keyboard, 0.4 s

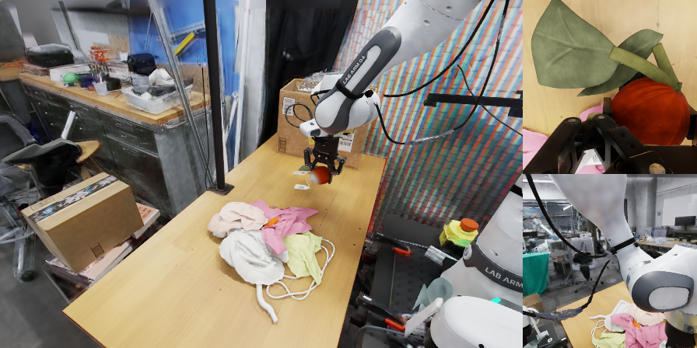R 222 487 725, 2 100 -3, 83 -4 -55, 61. Camera 609, 2 55 84, 100 -3 0

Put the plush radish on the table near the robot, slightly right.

> d51 f35 s73 e4 x40
